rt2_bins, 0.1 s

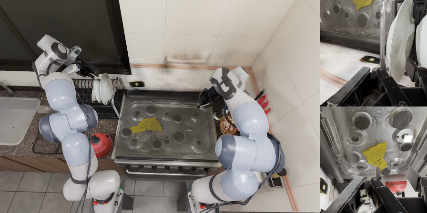R 510 -258 322, -10 54 -84, -99 -3 10, 48. L 655 434 392, 5 -53 -84, 0 84 -53, 38. Camera -95 -1 1251, 53 -1 -85, 3 -100 3

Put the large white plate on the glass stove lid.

0 128 128 128 128 128 128 115 128 125 124 128 128 128 146
